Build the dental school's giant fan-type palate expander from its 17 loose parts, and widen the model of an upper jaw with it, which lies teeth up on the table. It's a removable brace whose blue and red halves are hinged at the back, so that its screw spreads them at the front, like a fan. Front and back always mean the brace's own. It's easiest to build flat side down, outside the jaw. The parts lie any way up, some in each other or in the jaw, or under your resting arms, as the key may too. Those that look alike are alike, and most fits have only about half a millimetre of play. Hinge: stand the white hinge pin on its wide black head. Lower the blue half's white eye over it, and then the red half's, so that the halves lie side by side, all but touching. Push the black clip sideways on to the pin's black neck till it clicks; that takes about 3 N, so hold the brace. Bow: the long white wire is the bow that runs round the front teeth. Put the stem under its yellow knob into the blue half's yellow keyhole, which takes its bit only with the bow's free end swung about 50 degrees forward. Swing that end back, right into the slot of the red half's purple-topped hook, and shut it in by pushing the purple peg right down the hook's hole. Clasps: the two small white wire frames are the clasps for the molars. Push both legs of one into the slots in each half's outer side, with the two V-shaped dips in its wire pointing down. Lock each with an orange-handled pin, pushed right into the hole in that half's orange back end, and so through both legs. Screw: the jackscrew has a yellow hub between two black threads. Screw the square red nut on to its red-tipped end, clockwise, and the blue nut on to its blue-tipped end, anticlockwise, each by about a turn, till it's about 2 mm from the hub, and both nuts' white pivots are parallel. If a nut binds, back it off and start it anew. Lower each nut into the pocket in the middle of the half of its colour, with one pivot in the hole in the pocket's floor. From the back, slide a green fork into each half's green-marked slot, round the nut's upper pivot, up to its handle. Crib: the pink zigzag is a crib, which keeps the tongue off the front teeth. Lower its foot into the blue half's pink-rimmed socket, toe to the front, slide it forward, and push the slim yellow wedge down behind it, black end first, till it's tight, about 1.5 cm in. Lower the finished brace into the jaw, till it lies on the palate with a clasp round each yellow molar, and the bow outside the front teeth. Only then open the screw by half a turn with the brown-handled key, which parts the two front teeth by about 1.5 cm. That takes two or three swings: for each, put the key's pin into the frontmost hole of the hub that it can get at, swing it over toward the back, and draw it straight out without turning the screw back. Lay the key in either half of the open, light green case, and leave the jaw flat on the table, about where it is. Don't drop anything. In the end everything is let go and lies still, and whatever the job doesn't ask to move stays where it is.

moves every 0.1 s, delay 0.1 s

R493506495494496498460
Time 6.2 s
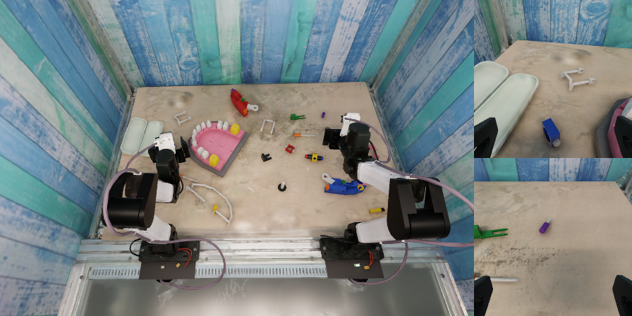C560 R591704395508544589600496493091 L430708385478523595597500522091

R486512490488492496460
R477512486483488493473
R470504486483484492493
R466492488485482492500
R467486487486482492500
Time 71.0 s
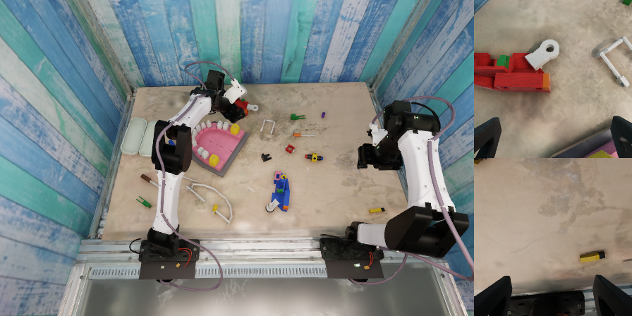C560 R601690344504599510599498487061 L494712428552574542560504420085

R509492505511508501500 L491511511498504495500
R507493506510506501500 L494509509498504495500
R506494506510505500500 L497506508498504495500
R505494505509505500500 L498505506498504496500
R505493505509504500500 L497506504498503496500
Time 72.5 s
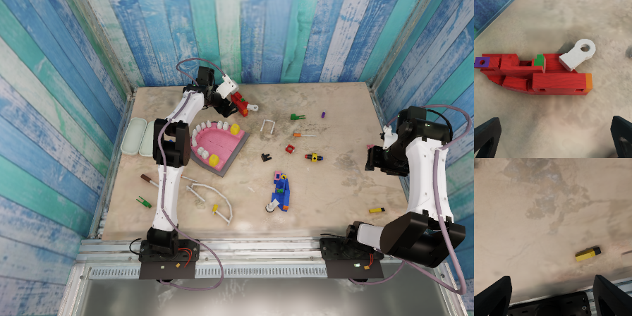C560 R606690343505599516597499475061 L488716436555572543559502419085

R501496506504501500500 L500504498498502498500
R501497504 L501501498
R500498502 L501498499
R500498501 L501497500
L501498501
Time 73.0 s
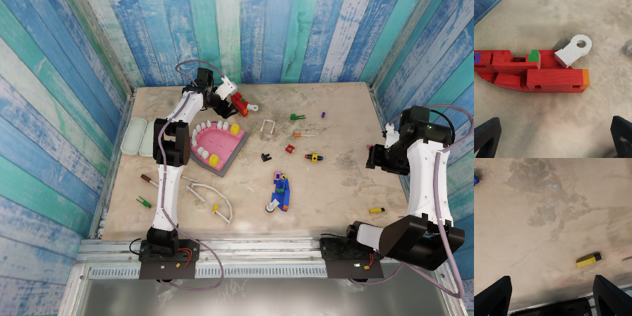C560 R606689344505598519596500474061 L488717435557571540558499418085

hold
hold
hold
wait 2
L509505502
L518509505
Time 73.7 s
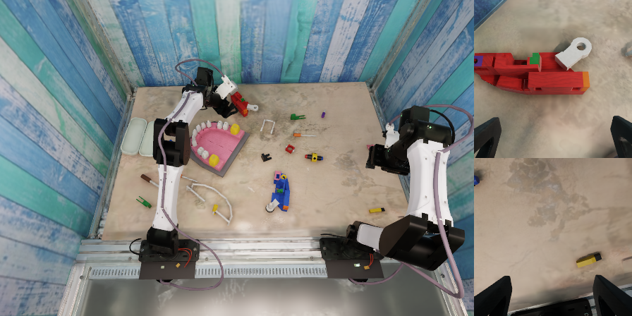C560 R606689344505598519596501474061 L488716436558571541558500418085

L522514508
L522518508
L518518507
L513515507
L506509507500497501500
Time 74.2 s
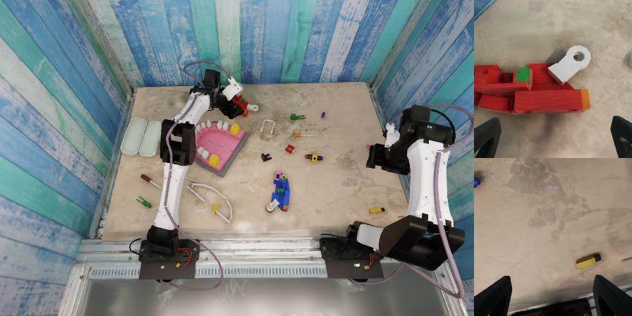C560 R606689344505598520596500474061 L495723438559571539555499417085

L505506507500497501500
L505505507500497501500
L506507506500497501500
L506509503499497502500
L506510502499497502500
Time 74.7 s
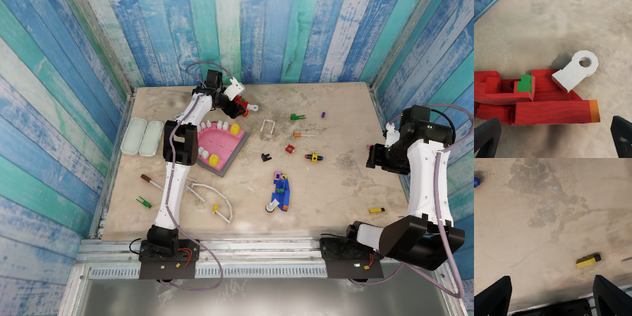C560 R606689344505598520596500474061 L496724440559570539556500417085

L507509504499497502500
L507508505
L505506504
L503506501499497501500
L501504500499497501500
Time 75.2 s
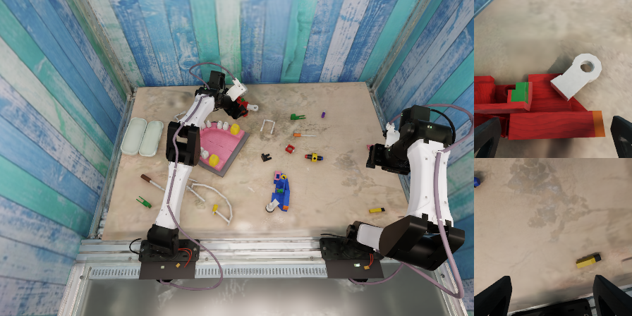C560 R606689344505598520596500474061 L498726441559570539556500417085

L501504501
L501504501
L501504501
L501504500
L501503500
L500503500
